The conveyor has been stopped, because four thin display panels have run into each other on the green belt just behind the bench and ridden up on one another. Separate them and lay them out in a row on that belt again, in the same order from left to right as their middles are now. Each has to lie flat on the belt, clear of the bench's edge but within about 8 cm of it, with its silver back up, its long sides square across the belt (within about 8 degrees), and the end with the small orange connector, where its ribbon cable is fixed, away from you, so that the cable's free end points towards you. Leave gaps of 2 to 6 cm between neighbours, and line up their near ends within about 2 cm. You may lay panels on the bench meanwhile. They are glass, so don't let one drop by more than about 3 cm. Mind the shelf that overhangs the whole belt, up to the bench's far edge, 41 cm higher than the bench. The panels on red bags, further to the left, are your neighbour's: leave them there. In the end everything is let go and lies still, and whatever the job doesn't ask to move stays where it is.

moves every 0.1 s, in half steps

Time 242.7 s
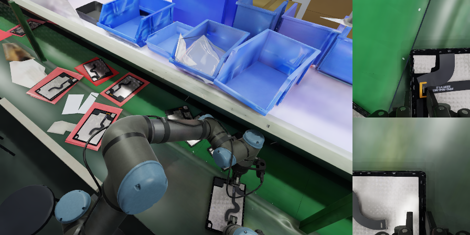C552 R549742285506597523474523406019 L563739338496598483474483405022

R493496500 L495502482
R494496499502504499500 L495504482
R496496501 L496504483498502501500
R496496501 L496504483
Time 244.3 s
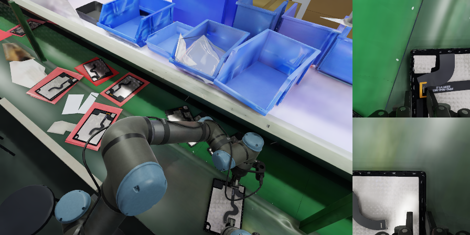C552 R548744283506597522472523407019 L563741336496599483473483405022

R500498507 L498510490
R500496507 L498510490
R500494507 L498506490
R502494506 L498506490
R502494506 L498506490
R502496506 L498508490
R499496506 L498508490
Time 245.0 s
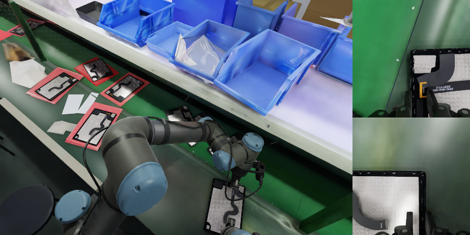C552 R548744283507597522472523407019 L563741336496599483473483405022

R499496506 L498508490
R499494506 L498506490
R500496507503500500518 L498506490498502501514
R500496507503500500518 L498506490498502501514
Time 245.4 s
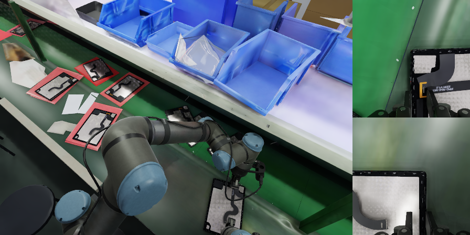C552 R548744284506597523472524407026 L562742335495598483472483406028

R499496506500500500517 L496506491498502501513
R500496500500500500505 L499504498
R500482500 L499488498
R499470498 L500472500
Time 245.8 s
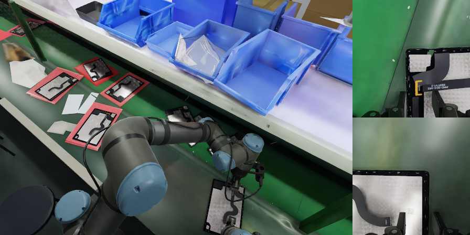C552 R548742284506597523472524407037 L562741335495598483472482406036

R499474498 L500476500
R498488501 L501490502
hold
hold
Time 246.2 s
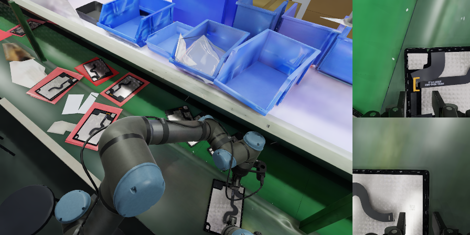C552 R548740284506597523472524407037 L562738335495598483472482406036

hold
hold
R505498511500498500500 L500502510498498501500
R511498522500494500500 L498504518498494501500
R515500528500492500500 L498504526498492501500
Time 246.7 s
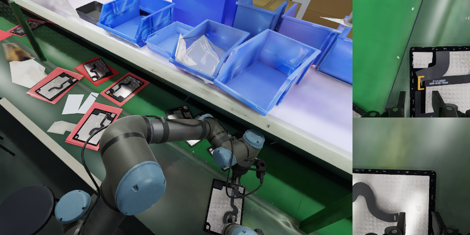C552 R549739286506597523473524407037 L562738336495598482473481406036

R514500530500492500500 L497506524500490500500
R514500530498492501500 L498506526500492500500
R514498530498492501500 L496506525500490500500
R515500528500492500500 L496506525498492501500
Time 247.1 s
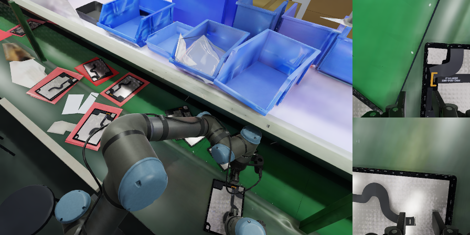C552 R551739292505597523479524405037 L562739342496598482479481404036

R513500525500492500500 L497506524498492501500
R514500527500492500500 L499504523498492501500
R512498528500492500500 L499502523500490500500
R514500530500492500500 L497500524500490500500
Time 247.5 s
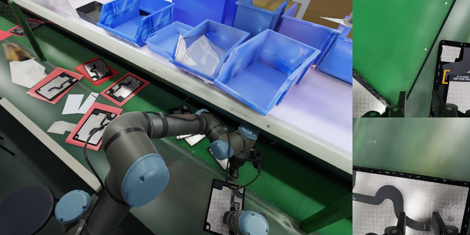C552 R554739297504597524484524404037 L562739346497598481484481403036

R514500530500490500500 L497502524500492500500
R514500530500490500500 L497502524498492501500
R514500530500492500500 L499502523498492501500
R514500530500492500500 L497502524498492501500
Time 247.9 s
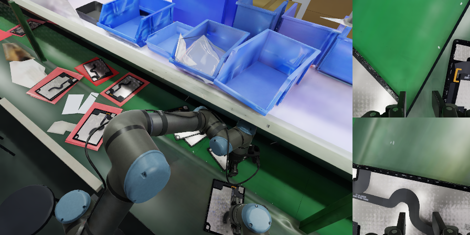C552 R556739303503597524489524404037 L561739351498598481489480403036

R514500527500492500500 L498502521500492500500
R512500528500492500500 L498502521500492500500
R512500528498492501500 L499502523500492500500
R514500530498492501500 L499502523498492501500
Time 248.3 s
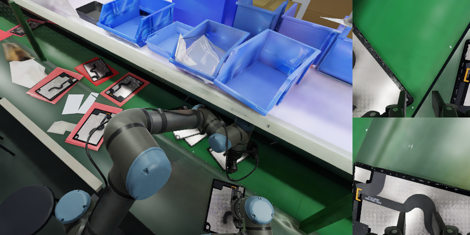C552 R559739308501597524494524403037 L561740355499598481494480402036

R512502528500492500500 L499502523498490501500
R512502528500492500500 L499502523500490500500
R512502528500492500500 L499502523500490500500
R514500530498492501500 L499502523500492500500
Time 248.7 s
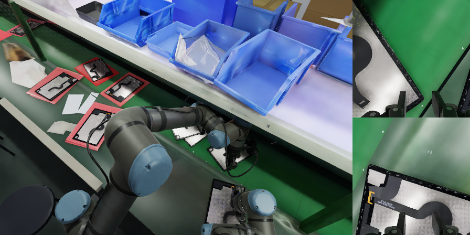C552 R561739313500597524499524403037 L561740359500598480500480402036

R511502526500492500500 L498502521498492501500
R512500528500492500500 L498502521498492501500
R511500526500492500500 L501502522497492500500
R512500531500492500500 L501502522499492498500
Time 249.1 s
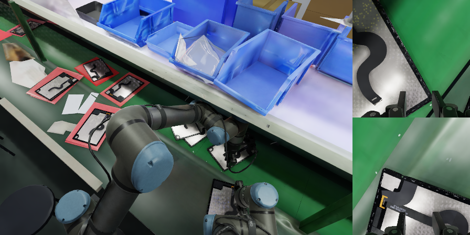C552 R563739318499597524504524403037 L561740363501598480504480402036

R512502528498492501500 L501502522500492500500
R512502528498492501500 L499500523500492500500
R512500528498492501500 L499502523498492501500
R511500529500492500500 L498502521498492501500
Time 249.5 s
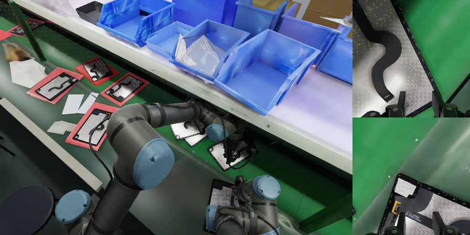C552 R566739324498597523509524403037 L561740367502598479509479403036

R512502528500492500500 L499502520498492501500
R511502526500492500500 L499502520500492500500
R512502528500492500500 L501502522500492500500
R511500529500492500500 L502502520500492500500
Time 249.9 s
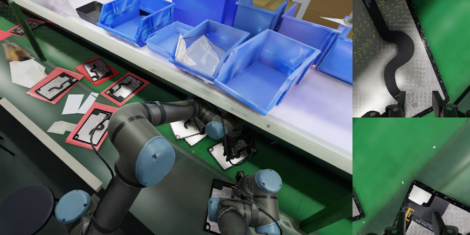C552 R568739330497597524514524404037 L561740371503598479514479403036

R511502529500492500500 L501502522500492500500
R511502529498492501500 L499502520498490501500
R511502529498492501500 L501502522498490501500
R511500529498492501500 L501500522498490501500
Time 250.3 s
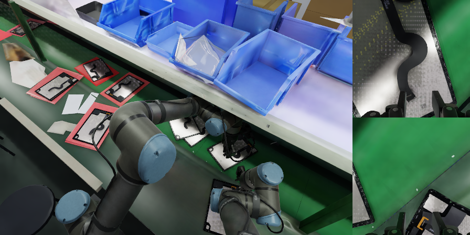C552 R570739335495597523519524405037 L561740375504598479519479404036

R511500526500492500500 L499502520500492500500
R511500526500492500500 L499502520500492500500
R511502529500492500500 L501502519500492500500
R509502530500492500500 L502502520500492500500
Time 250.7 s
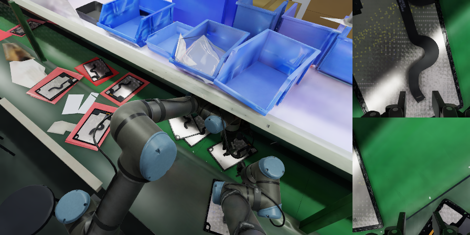C552 R572739341494597523524524406037 L562739379505598479524479405036

R511502529500492500500 L501502519498492501500
R511502529498492501500 L501502522497492500500
R511502529498492501500 L501502522497492500500
R511502529498492501500 L501502522500492500500
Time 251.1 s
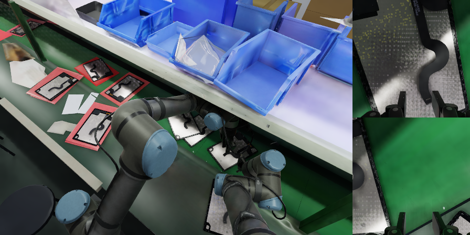C552 R573739346493597522528524407037 L562740383507597479528478407036

R510502527500492500500 L501502519500492500500
R510500527500492500500 L501502519500492500500
R510500527500492500500 L502502520500492500500
R511500529500492500500 L502502520500492500500
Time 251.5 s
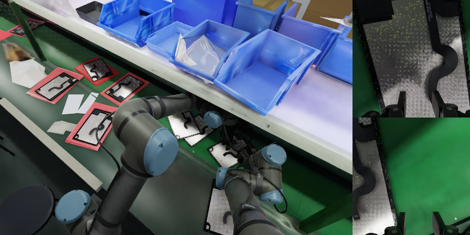C552 R575739352492597522533524409037 L562740386508598479533478408036

R509502530498492501500 L502502520498492501500
R509502530498492501500 L502502520498492501500
R509502530498492501500 L502502520498492501500
R511502529500492500500 L501502519500492500500
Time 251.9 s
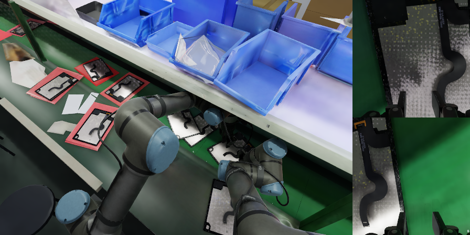C552 R577739358491597521538523410037 L563740390509597479537478410036

R510502527501492502500 L501502519499492498500
R510502527501492502500 L504502519500492500500
R508502529500492500500 L502502520498492501500
R508502529500494500500 L504502519498492501500
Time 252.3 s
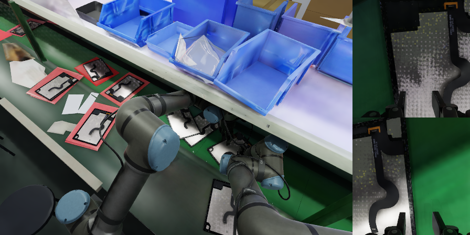C552 R579739363489597522542524413037 L563739394510597479542477412036

R508502526500494500500 L501502519498492501500
R509502523498494501500 L503502515500492500500
R507502520498494501500 L502502513500494500500
R505502518498494501500 L501502512500494500500
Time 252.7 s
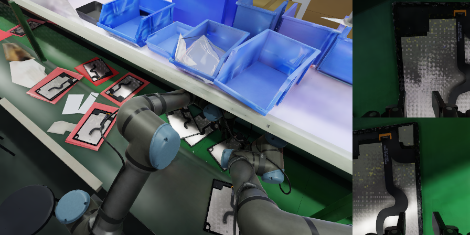C552 R580739368488597521545524414037 L564739397511597480545477414036

R504502517 L501502512
R506500515500496500500 L500502510500496500500
R505500514 L501502509499496498500
R504502512500496500500 L501502509
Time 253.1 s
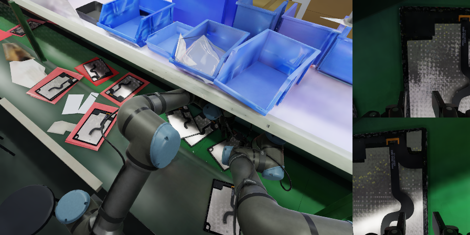C552 R581739371488597521547524415037 L564739399512597480547477415036

R502502510 L500504507498496501500
R502502506 L501504504
R503504500 L498506501
R502510499 L500508500
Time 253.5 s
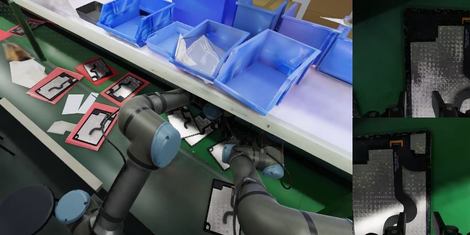C552 R581739372488597521548524416037 L564740400512597480549477416036

R502512499 L500510500
R499512498 L499512498
R500510497 L499508498
R500508497 L499510498
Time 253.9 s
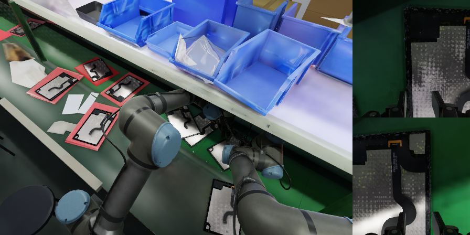C552 R581741372488597521548524416037 L564741400512597480549477416036

R500508497 L499508498
R500508497 L499510498
R500510497 L499508498
R499508498 L499508498
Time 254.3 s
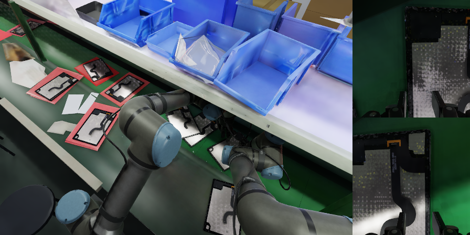C552 R581742372488597521548524416037 L564742400512597480549477416036

R499508498 L499508498
R500508497 L499508498
R500510497 L499510498
R500510497 L499508498
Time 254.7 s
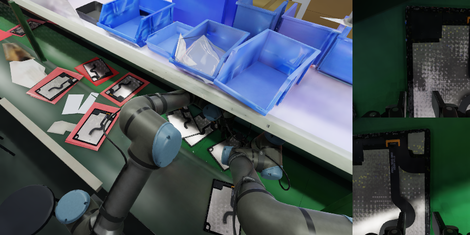C552 R581743372488597521548524416037 L564743400512597480549477416036

R499508498 L499510498
R500508497 L499508498
R500506497 L499506498
R500504497 L499504498
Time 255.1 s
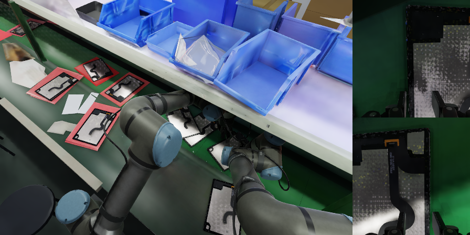C552 R581743372488597521548524416037 L564743400512597480549477416036

R499502498 L499504498
R499502498 L499504498
R500502497
R500502497
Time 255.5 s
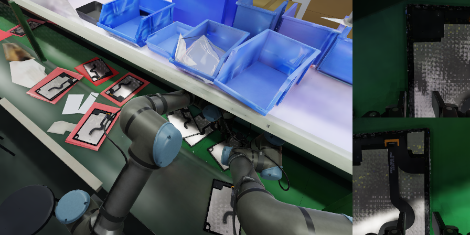C552 R581743372488597521548524416037 L564744400512597480549477416036

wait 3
R499504498500498500500
R499506498
R499508498
R499506498 L498500501
R500506500 L498502501
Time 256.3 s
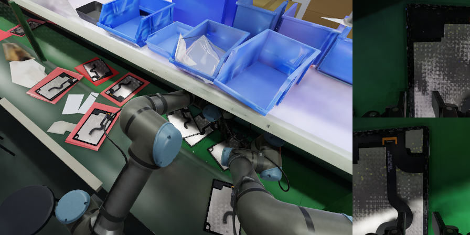C552 R581745371488597521549524416037 L564744400512597480549477416036

R498506501 L500504500
R498506501 L500506500
L500504500
R500504500 L500504500
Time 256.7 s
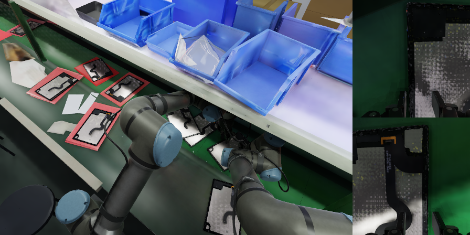C552 R581745371488597521549524416037 L564745400512597480549477416036

R498504501 L500504500
R498506501 L501504502
R498506501 L500504500
R498504501 L500504500
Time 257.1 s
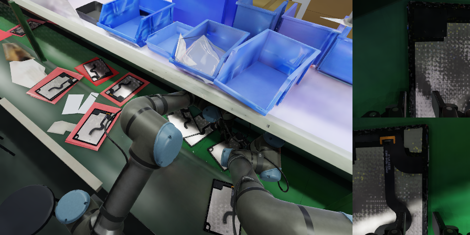C552 R581746371488597521549524416037 L564746400512597480549477416036

R500504500
L501502502
R498504501 L500502500
hold
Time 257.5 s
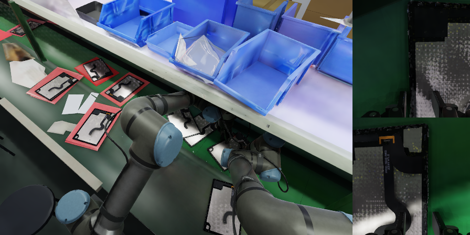C552 R581747371488597521549524416037 L564746400512597480549477416036

hold
hold
hold
hold
hold
L498498501
L498496501
L500494500
L500492500
L500492500
L501492502
L501494502
R500502500 L501496502
L501496502
L501498502
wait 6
R502498499
R502494499
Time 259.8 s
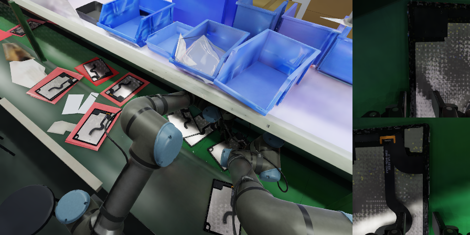C552 R581747372488597521549524416037 L564746400511597480549477416036

R500494497
R502494499
R501496502
hold
R501498502
R501500502
hold
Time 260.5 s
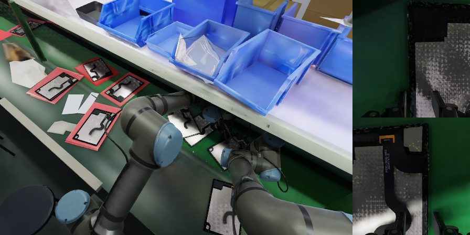C552 R581747371488597520549524416037 L564746400512597480549477416036

hold
hold
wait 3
R500498500500498500484 L500500500500500500485
R500498500500498500484 L500500500500500500485
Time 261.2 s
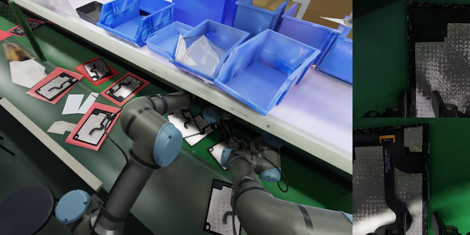C552 R581747371488597520549524416029 L564746400511597480549477416029

R500498500500500500485 L500500500500500500486
hold
hold
hold
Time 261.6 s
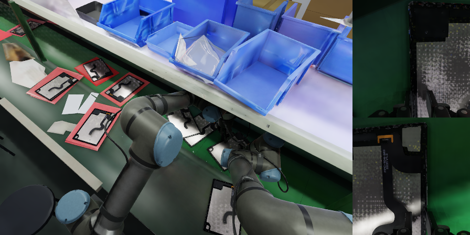C552 R581747371488597520549524416021 L564746400511597480549477416021

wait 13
R498496504 L502498496
R497496507 L503498493
R497472507 L503474493
R497450507 L503450493
R496452505 L503458493
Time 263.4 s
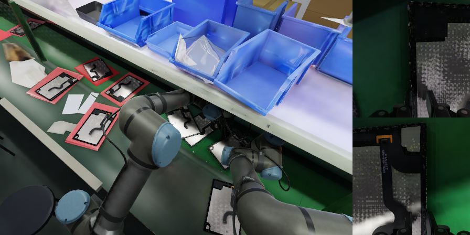C552 R581743371488597520549523416021 L564740400511597480549477416021

R496474505 L504482495
R496492505 L503502493
R498494504 L503502493
R498494504 L503502493
R498492504 L503502493
R498492504 L503502493
R498494504 L503502493
R496492512500488500500 L491504491499488498500
R494490519500476500500 L480504492499476498500
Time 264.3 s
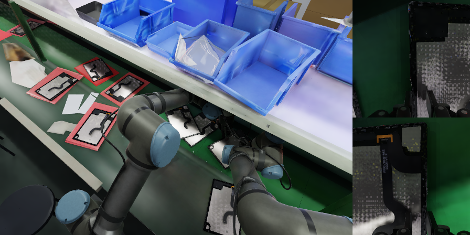C552 R581741372487597519552523418021 L563739400513597481552477418021

R492490523501470502500 L474504491499472498500
R491496521503474500500 L479506491498476501500
R492504520503478500500 L483512490497478500500
R491506519501480502500 L484514492497480500500
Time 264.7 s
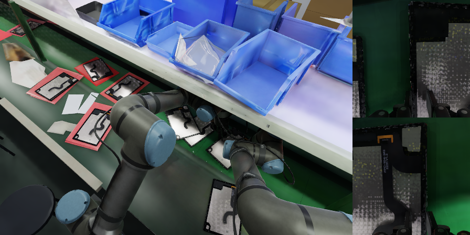C552 R581742375485597517564523427021 L558741400515597483565477427022

R490506517501480502500 L486512490499482498500
R490502514501486502500 L491508491499488498500
R492500516501486502500 L491504491499486498500
R490498517501486502500 L491502491499486498500
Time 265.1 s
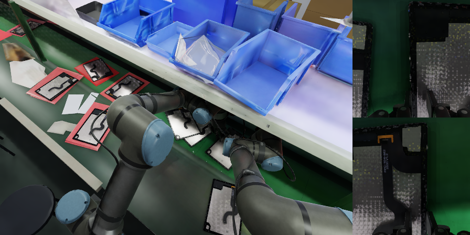C552 R580743376483597515570523432021 L556742400517597484570477432022

R490496517501484502500 L489500491499484498500
R490496514501486502500 L491500491499486498500
R490496514501486502500 L494500492497488500500
R489496512501486502500 L494500492498490501500
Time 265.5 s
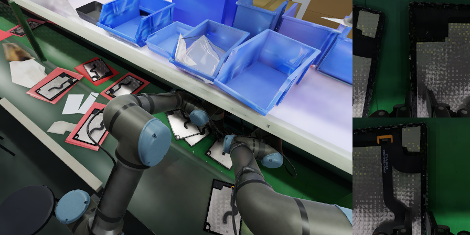C552 R580743379481597514576523439021 L553742399518597486576477440022

R490496510501490502500 L497500492500492500500
R490498507 L500504493
R492502506 L504506495
R492504506 L504508495
